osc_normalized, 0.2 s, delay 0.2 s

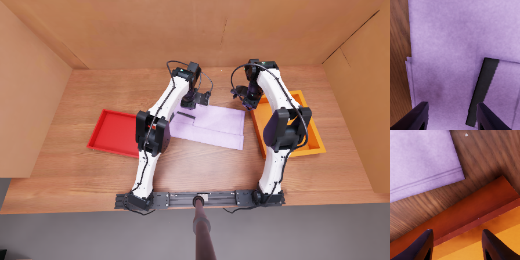R 433 -259 98, -7 -19 -98, 86 -50 3, 39. L 454 44 81, 7 -9 -99, -98 19 -8, 40. Camera 63 32 796, 33 -1 -94, -2 -100 0

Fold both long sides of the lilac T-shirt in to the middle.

[0.032, 0.005, -0.012, -0.008, 0.008, 0.081, 0.11, 0.056, -0.065, -0.001, -0.084, -0.048, -0.009, 0.12]
